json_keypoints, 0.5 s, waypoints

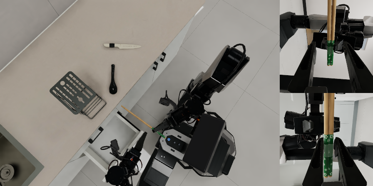R 120 2 112, 54 84 -9, 0 -11 -99, 14. L 150 43 112, -4 -99 -12, -1 -12 99, 43. Camera 174 37 802, 11 -20 -97, -88 -47 0
{"right": {"points": [55.4, -98.6, 123.0, 120.0, 3.8, 128.4, 119.9, 0.0, 94.8]}, "left": {"points": [155.0, 162.1, 127.3, 150.1, 39.3, 143.8, 150.8, 47.0, 81.1]}}

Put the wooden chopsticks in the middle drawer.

{"right": {"points": [55.4, -98.5, 122.9, 120.1, 3.1, 121.3, 120.0, 0.9, 101.5]}, "left": {"points": [156.2, 118.2, 127.1, 151.4, -4.6, 143.3, 151.8, 3.0, 81.3]}}
